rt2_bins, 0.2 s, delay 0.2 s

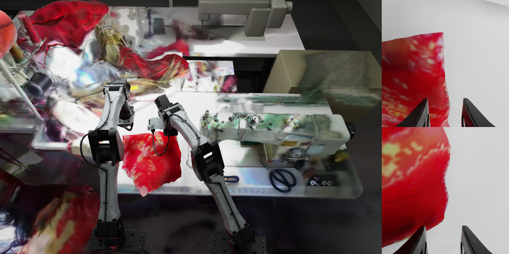R 488 72 51, 31 11 -95, 95 8 31, 31. L 482 265 72, -3 -1 -100, 100 9 -3, 30. Camera -120 -45 984, 56 2 -83, 4 -100 1

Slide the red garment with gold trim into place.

0 128 128 128 128 128 128 176 127 128 126 129 129 128 178
